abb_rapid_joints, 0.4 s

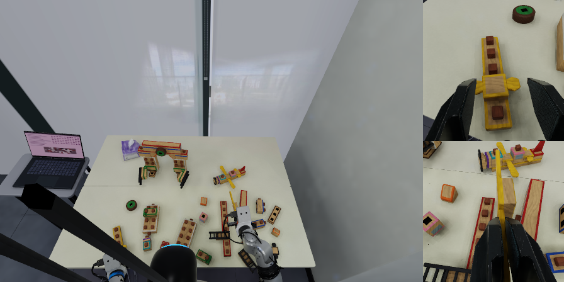R joints -14 -51 -27 -35 90 71 -32, 301 -208 152, 85 14 -51, 16 -99 -1, 5. L joints 41 28 26 -54 -49 33 23, 187 283 70, 84 32 -43, 33 -94 -4, 49. Camera -62 -68 1000, 68 -4 -73, -3 -100 2
T_ROB_R: MoveAbsJ [-14.1,-51.1,-26.5,-34.9,90.0,71.1,-31.8], vmax, fine, tool0;
T_ROB_R: g_MoveTo 4.6;
T_ROB_L: MoveAbsJ [41.3,28.2,25.5,-53.7,-48.7,32.5,23.1], vmax, fine, tool0;
T_ROB_L: g_MoveTo 49.0;

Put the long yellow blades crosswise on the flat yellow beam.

T_ROB_R: g_MoveTo 0.0;
T_ROB_L: MoveAbsJ [44.4,28.7,25.0,-55.9,-55.6,33.4,30.4], vmax, fine, tool0;
T_ROB_L: g_MoveTo 49.6;
